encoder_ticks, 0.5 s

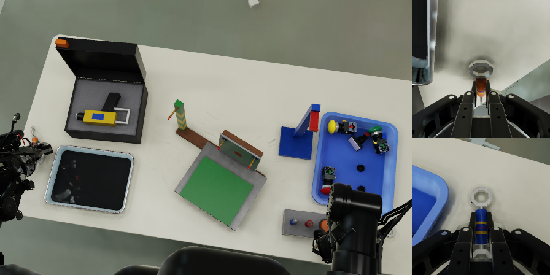R joints 83 -3 -83 96 -103 39 -21, 264 -456 15, 26 -64 -73, -93 -37 -1, 16. L joints -9 48 -58 -63 92 -20 14, 365 560 18, 53 25 -81, -42 91 1, 16. Camera 105 3 1154, 31 5 -95, 15 -99 0
2992,2013,1100,3144,878,2495,1814,16,1950,2598,1392,1329,3089,1817,2210,16

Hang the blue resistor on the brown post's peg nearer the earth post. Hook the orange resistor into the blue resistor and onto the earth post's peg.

3161,1945,1096,3312,848,2411,1837,0,1951,2597,1392,1326,3089,1817,2211,0
